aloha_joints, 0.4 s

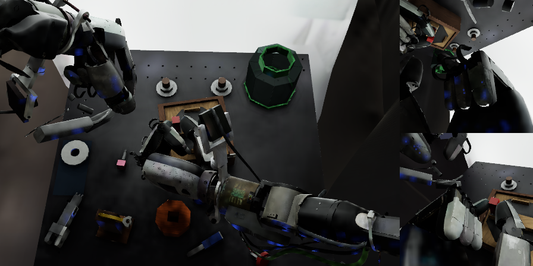R joints -37 -85 67 -22 23 -151, 503 18 82, 75 2 -66, 10 -99 7, 10, tips 41 88 64, 42 51 69, 23 74 2, 36 73 -13, 47 71 -29. L joints -4 -74 90 5 53 25, 500 87 173, -35 -71 -61, 84 6 -55, 23, tips 34 -96 76, 32 -45 78, 25 -73 17, 41 -70 5, 56 -67 -8. Camera 165 -14 701, 46 -1 -89, -2 -100 0
[-0.068, -1.292, 1.575, 0.087, 0.919, 0.442, 0.24, 0.034, -0.096, 0.076, 0.032, -0.045, 0.078, 0.025, -0.073, 0.017, 0.041, -0.070, 0.005, 0.056, -0.067, -0.008, -0.638, -1.475, 1.175, -0.379, 0.405, -2.631, 0.11, 0.041, 0.088, 0.064, 0.042, 0.051, 0.069, 0.023, 0.074, 0.002, 0.036, 0.073, -0.013, 0.047, 0.071, -0.029]

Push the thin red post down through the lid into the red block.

[-0.068, -1.292, 1.575, 0.087, 0.919, 0.442, 0.28, 0.034, -0.096, 0.076, 0.032, -0.045, 0.078, 0.025, -0.073, 0.017, 0.041, -0.070, 0.005, 0.056, -0.067, -0.008, -0.641, -1.476, 1.173, -0.375, 0.398, -2.631, 0.00, 0.041, 0.089, 0.064, 0.042, 0.051, 0.069, 0.023, 0.074, 0.002, 0.036, 0.073, -0.013, 0.047, 0.071, -0.029]
